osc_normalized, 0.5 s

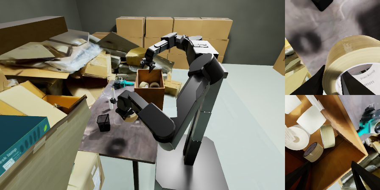R 345 -293 263, 25 -10 -96, 82 -51 26, 76. L 410 238 184, 9 -15 -98, -42 -90 10, 26. Camera 216 869 793, 11 -82 -56, -99 -14 0

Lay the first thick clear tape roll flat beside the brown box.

[0.026, -0.075, -0.349, -0.019, 0.023, 0.001, -0.55, -0.061, 0.128, -0.329, 0.193, 0.131, 0.135, 1.00]
